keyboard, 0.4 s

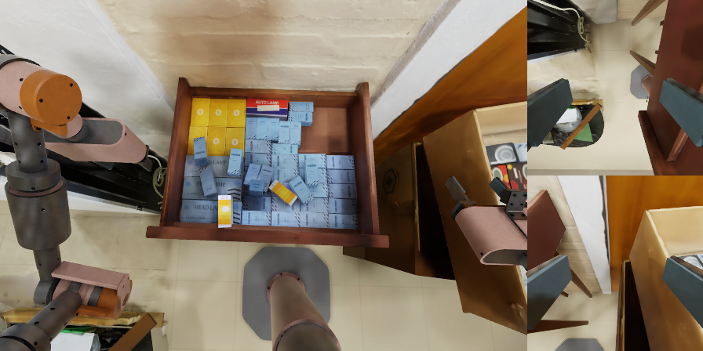R 406 506 98, 2 56 83, 100 -1 -2, 78. L -298 530 151, -1 100 -5, 100 1 -4, 78. Camera 618, -1 97 23, 100 2 0

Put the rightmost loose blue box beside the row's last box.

R> a104 r3 w20 k14 q1 l1 x32
